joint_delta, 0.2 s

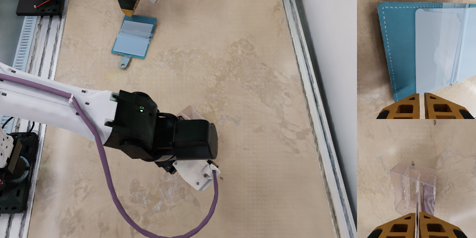R joints -7 103 80 -47 -22 46, 413 -290 127, 36 32 -88, -66 -57 -48, 1. L joints -11 98 56 -49 25 3, 255 185 39, -10 -41 -91, -22 -88 42, 0. Camera 382 -537 753, 2 44 -90, 100 -3 1

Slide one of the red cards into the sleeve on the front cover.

R511522500511521510499
